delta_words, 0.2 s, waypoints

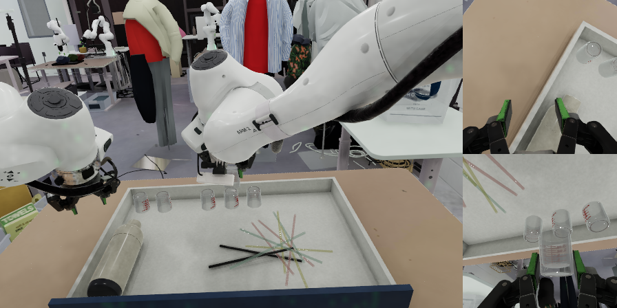R -26 403 700, 6 91 40, -99 0 15, 41. L -363 408 594, -27 85 45, 86 0 51, 55. Camera 556, -3 45 89, 100 7 0

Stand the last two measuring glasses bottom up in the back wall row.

R left 37 down 7 away 11 tipaway 3 ccw 2 close 40 L left 17 up 9 near 21 tipnear 5 cw 2 tipright 3
